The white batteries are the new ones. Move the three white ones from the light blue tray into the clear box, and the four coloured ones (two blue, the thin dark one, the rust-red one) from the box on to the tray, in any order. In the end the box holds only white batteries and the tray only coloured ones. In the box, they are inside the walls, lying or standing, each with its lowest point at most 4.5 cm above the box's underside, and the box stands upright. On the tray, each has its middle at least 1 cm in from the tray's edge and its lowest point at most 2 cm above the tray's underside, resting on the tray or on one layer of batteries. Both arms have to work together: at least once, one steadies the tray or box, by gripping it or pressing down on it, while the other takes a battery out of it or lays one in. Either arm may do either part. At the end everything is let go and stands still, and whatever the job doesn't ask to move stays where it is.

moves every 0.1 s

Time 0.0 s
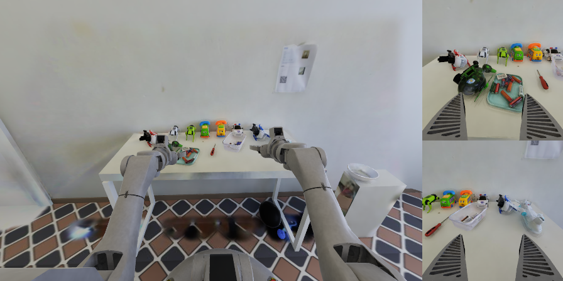C529 R567614440502542591600498499119e553594283 L450620439501547588600500499119e438595283 E500530

R496501491497497498460 L507501490499504501460 B500500498 E500502
R491502481493494496460 L514501480498508501460
R484505465488488492460 L525505462496514503460
R480506454484485490478 L532507450494519504460
R482507449487482489486 L534509443493522504460
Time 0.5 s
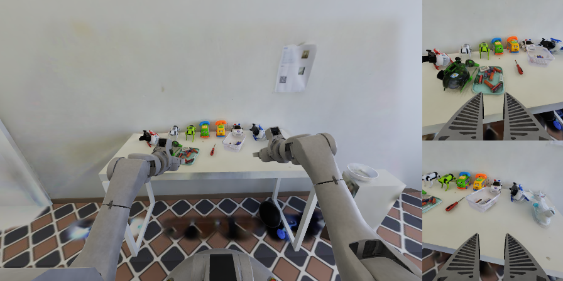C529 R558616424491558581598489519053e563594284 L462620423520552583597502476034e428595276 E500530

R490501469490490493500 L518506465496513503460
R492504466486491491500e598458528 L518507464496512504475
R478507451479486488500e611433543 L533507451495519504495
R483507431473481482500e622406554 L537507442494522505500
R488511409467477477500e618386559 L534508441494522505500
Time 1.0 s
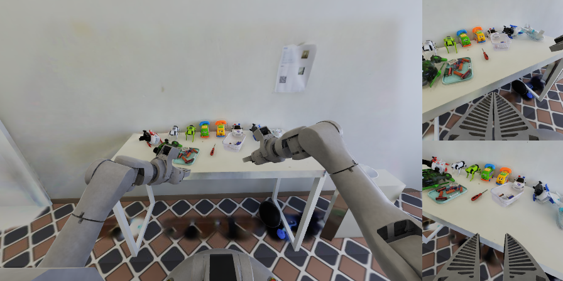C529 R542616416479565573591486539052e581588290 L477622400540560569584505447000e413591270 E500530

R496515391462475473500e606369563 L534507441493522505500
R508518377458474470500e590354565 L534508442493522505500
R521519369455474467500e571343566 L534506442494522505500
R534516368455476465500e547337564 L534504444495522505500
R544508376457478465500e521336559 L534504444495522505500
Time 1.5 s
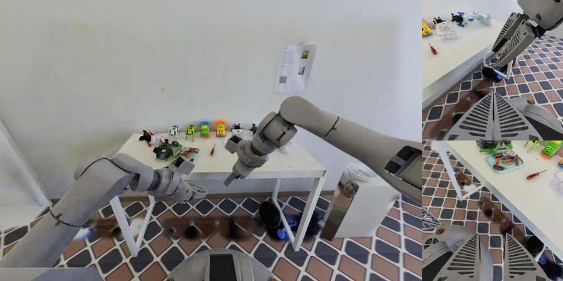C529 R520625385475589539565486575052e595560308 L496626370558570542556502417000e401581270 E500530

R548496396463482468500e499350550 L530503451495520504500
R542489413468485471500e480366541 L527501456496518504500e488476519
R535482441478489477500e473393529 L520499470498513503500e491481516
R523478468487493484500e472422519 L511497483500509502500
R505478498497497493500e482459508 L506497492500504501500
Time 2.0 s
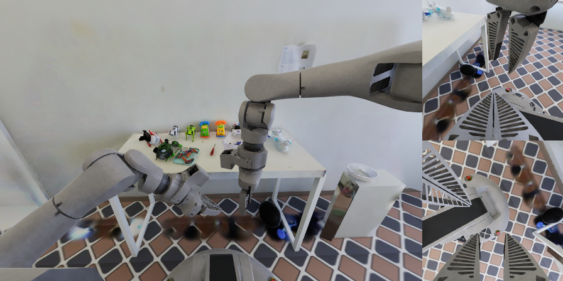C529 R529625355500600501546500589052e590523322 L506627352562575523535500406000e396573277 E500530

R496490504 L503498497
R499498501
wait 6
B505500503
B510501505
B515502507
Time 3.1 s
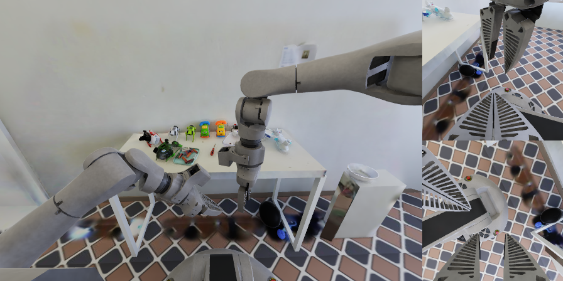C529 R528624357500600501545499589052e588520323 L507627352562575523535500406000e396572278 E500530

B519503508
B520503508
B521504508
B521504508
B522505508
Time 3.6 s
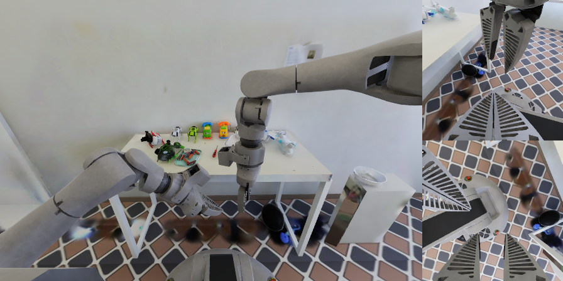C527 R527624356500600501545499589052e587520322 L506627351562575523535500406000e396572276 E500530

B522505508
B522505508
B522505509
B522505509
B522505509
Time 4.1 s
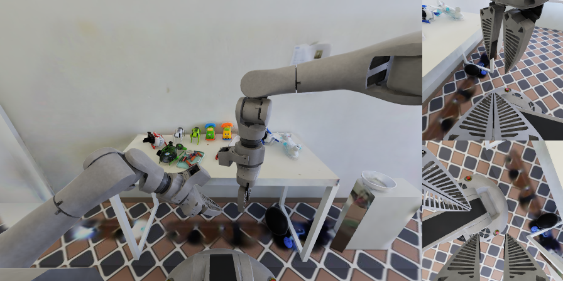C527 R527622357500600501543499590052e587518325 L505625353562575524537500407000e396570276 E500530

B522505508
B522505508
B522506508
B522506508
B522506508
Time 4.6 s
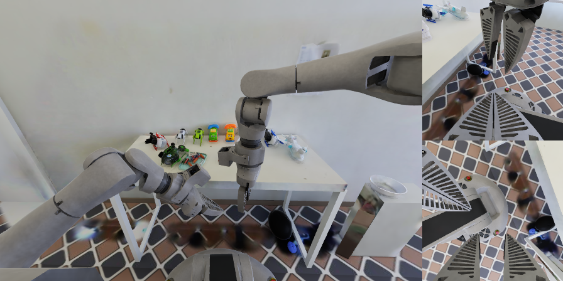C528 R526624358500600501544499590052e585520324 L504627353562575523536500407000e394572278 E500530

B522505508
B522505509
B522505509
B522505509
B522505508
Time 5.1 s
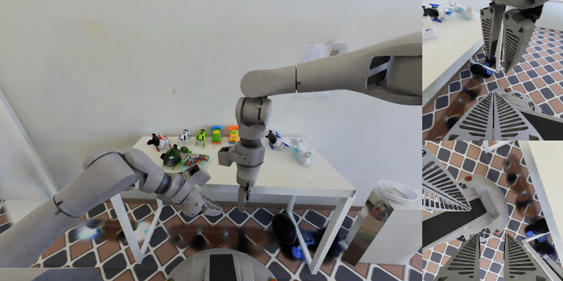C528 R530618358500600501543499590052e590514326 L508621354562575524536500407000e399566277 E500530

B522505508
B522505508
B522505508
B522505508
B522505508
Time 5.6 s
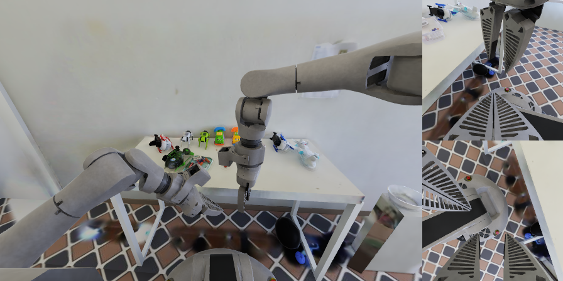C528 R525621358500600501544499590052e585517326 L504624354562575524536500407000e394569278 E500530

B522505508
B522505509
B522505509
B522505509
B522505508
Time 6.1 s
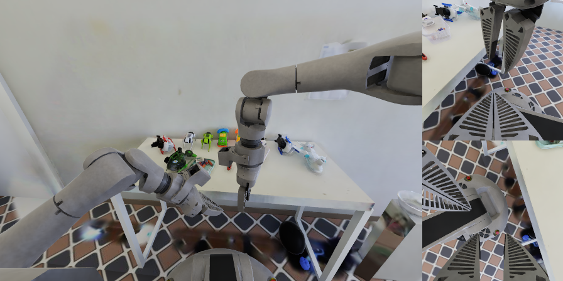C528 R527622357500600501544499590052e587519324 L506625353562575524536500407000e396571277 E500530

B522505508
B522505508
B522505508
B522505508
B522505508
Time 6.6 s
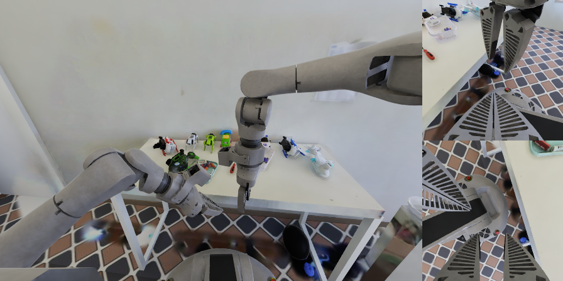C527 R528619356500600501545499590052e588515323 L507622352562575523535500406000e397567276 E500530

B522505508
B522505509
B522505509
B522505509
B523505508
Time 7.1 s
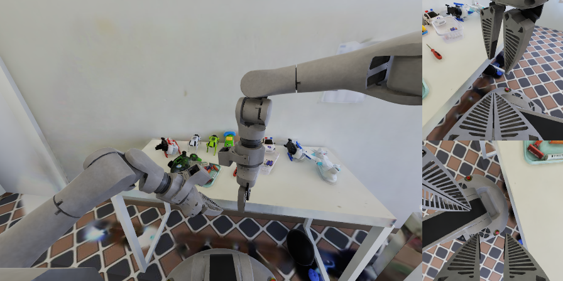C528 R527624357500600501544499590052e587521324 L505627353562575523536500407000e396573277 E500530

B523505508
B523505508
B523505508
B522505508
B522505508
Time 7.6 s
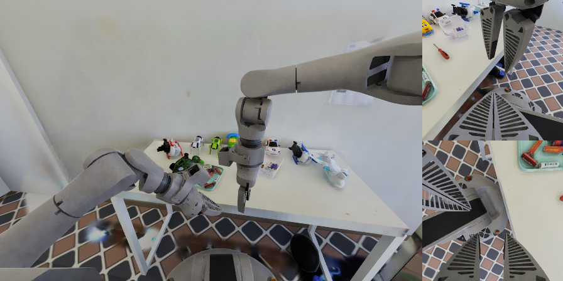C528 R526624358500600501544499590052e586520325 L505627353562575523536500407000e395572278 E500530

B522505509
B522505509
B522505509
B522505508
B522505508
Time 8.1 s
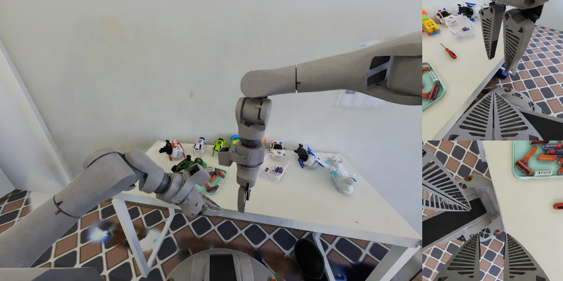C529 R527623356500600501545499589052e587520323 L505626352562575523535500406000e395572277 E500530

B522505508
B523505508
B523505508
B523505508
B522505508
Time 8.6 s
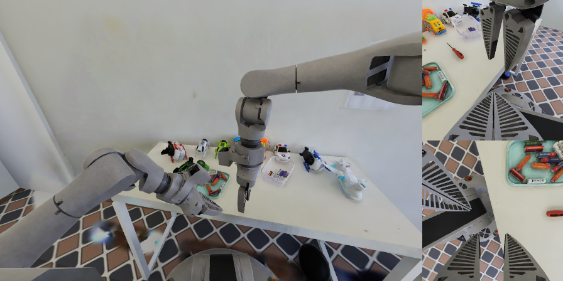C528 R524624356500600501543499590052e584520324 L503627351562575524537500407000e394572275 E500530

B522505509
B522505509
B522504509
B522504508
B523504508
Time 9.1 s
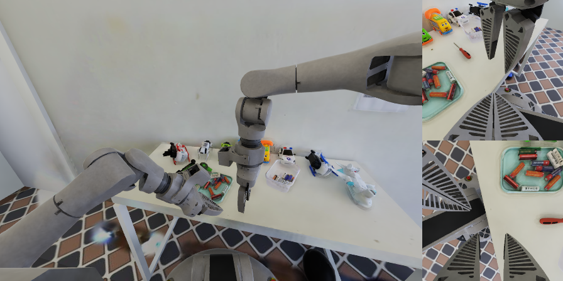C527 R531621360500600501542499591052e592517328 L510624355561575525538500407000e402569277 E500530

B523505508
B523505508
B523505508
B522505508
B522505509
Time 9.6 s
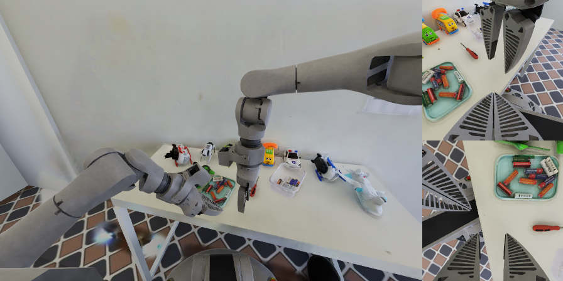C528 R527625362500600501544499590052e587522329 L505628357562575524536500407000e396574281 E500530

B522505509
B522505509
B522505508
B523504508
B523504508
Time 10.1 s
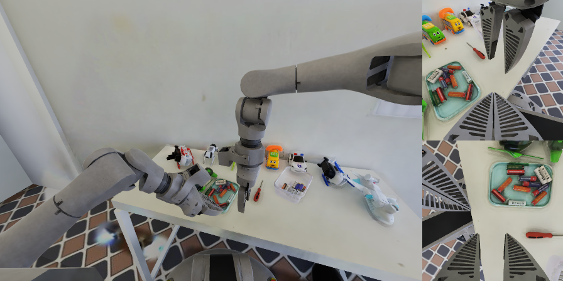C527 R525622358500600501545499590052e584518325 L503625354562575523535500406000e393570278 E500530

B523504508
B523505509
B522505509
B522505509
B522505508
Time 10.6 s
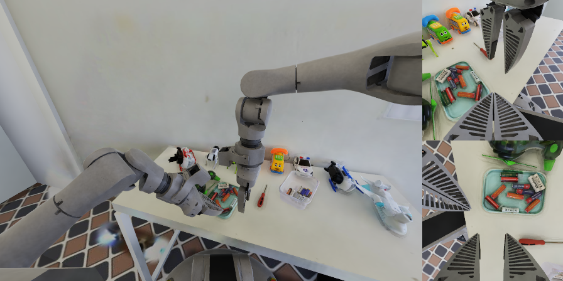C527 R528619358500600501543499590052e589515326 L507622353562575524537500407000e398567277 E500530

B522505508
B523504508
B523504508
B523504508
B523505508
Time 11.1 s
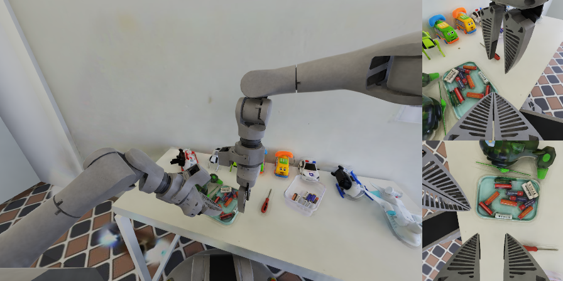C528 R527624357500600501543499590052e587520325 L506627353562575524536500407000e397572276 E500530

B523505509
B522505509
B522505509
B522504508
B522504508
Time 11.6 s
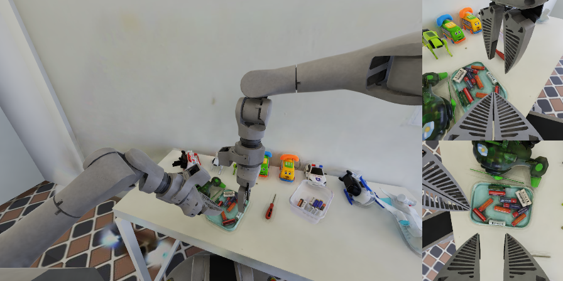C528 R527621358500600501545499589052e587517325 L506624354562575523535500406000e396569279 E500530

B523504508
B523504508
B518504506
B513503504
B508503502
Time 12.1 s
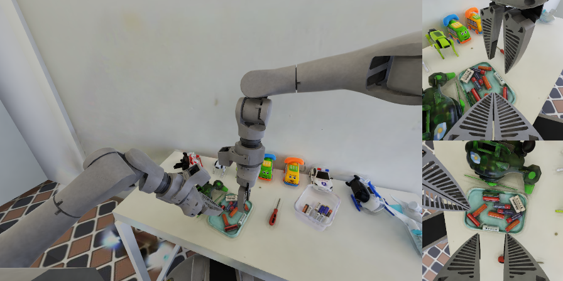C527 R529622358500600501544499590052e589519325 L508625354562575523536500407000e398571278 E500530

B505502501
hold
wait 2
R499507499501502500500 L497511500
R499514498501504500500 L493522501
R498521499501505500500 L492527500
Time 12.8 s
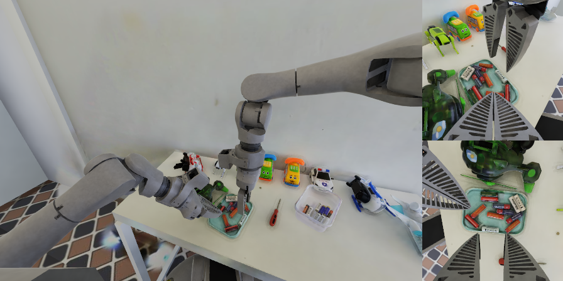C528 R530628358501600502546498589052e591521326 L508632354562575524537500407000e400573275 E500530

R497525498500507501500e498495500 L494525499
R497522498500506501500e497490500 L497521500
R494510504502504501500 L498518500
R496504501 L498511500
R498502501 L498505500
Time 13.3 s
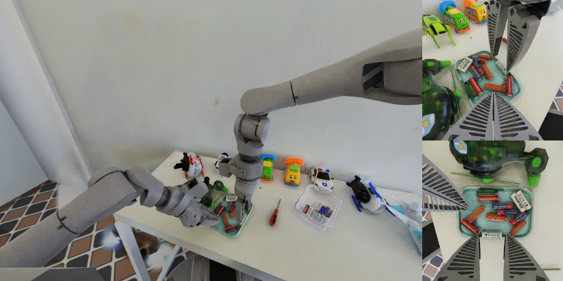C528 R530635357500600502553498585052e591520326 L507639354562575524537499407000e400574272 E500530

L498502501
L499501501
hold
hold
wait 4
L500502500
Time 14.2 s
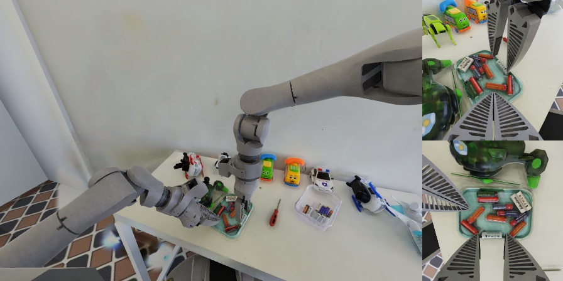C528 R530635358500600502553498585052e590520327 L507640354562575524537500407000e400574272 E500530

L500503500
L499504500
L499504500
L500504500
L500504500
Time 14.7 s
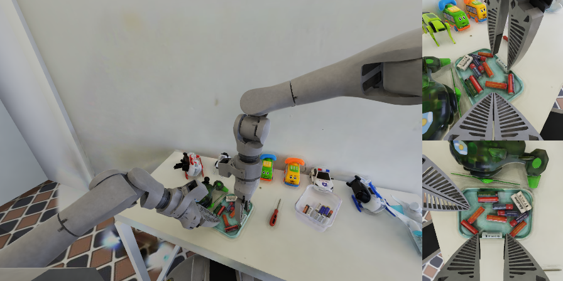C528 R530635357500600502553498585052e590520327 L507641354562575524537500407000e400574272 E500530

L500503500
L499503499
L499503499
L499502499
L499502499
L499502499
L499502499
L499502499
L499502499
L499502499
L499502499
L499502499
L499502499
R500502501 L499502499
R499505502 L499502499
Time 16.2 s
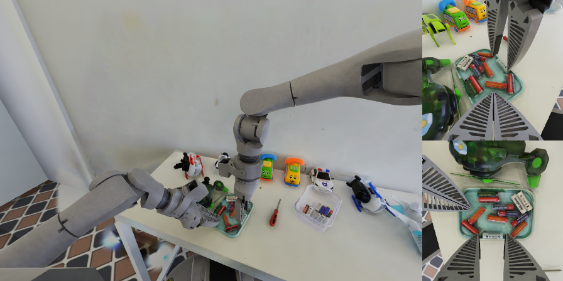C528 R529636358500600502553498585052e590520327 L507641354562575525537500407000e400575271 E500530

R499505502499500500500 L499502499
R499505502e494492501 L499502499
R500505502e494489501 L499502499
R497499507501500500500 L499502499
R498500506 L499502499
